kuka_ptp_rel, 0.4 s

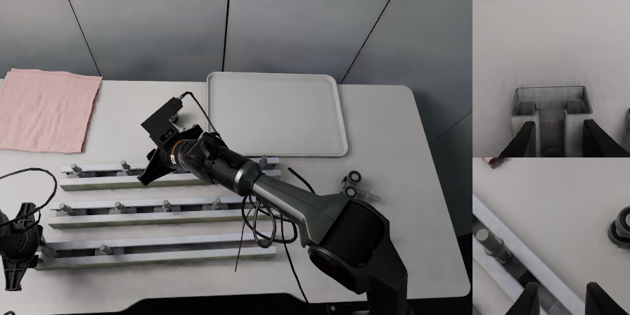R joints 50 124 -94 -3 28 5, 368 119 133, 41 46 -79, 74 -68 0, 28. L joints 20 85 -27 -1 38 -71, 173 369 54, 0 0 -100, 100 3 0, 29. Camera 28 22 843, 42 -9 -90, -3 -100 9

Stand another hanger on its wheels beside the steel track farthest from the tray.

R: PTP_REL {A1 -8.90, A2 5.12, A3 -5.10, A4 19.54, A5 2.73, A6 -28.47}
R: GRIP(29.7)
L: GRIP(30.2)
